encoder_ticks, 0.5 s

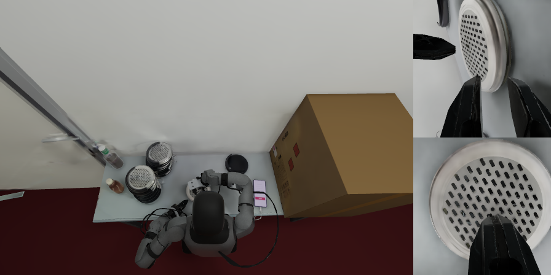R joints -89 -22 82 1 39 50 41, 228 59 59, -11 31 -94, 93 36 1, 0. L joints 41 49 5 -28 68 -29 7, 148 131 44, 65 -61 -46, -34 32 -89, 22. Camera -81 24 1197, 50 0 -87, 1 -100 1
1037,1802,2978,2059,2493,2615,2518,0,2519,2605,2104,1731,2817,1722,2130,22

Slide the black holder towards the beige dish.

1050,1772,2970,2042,2497,2606,2513,13,2519,2605,2104,1731,2817,1722,2130,23
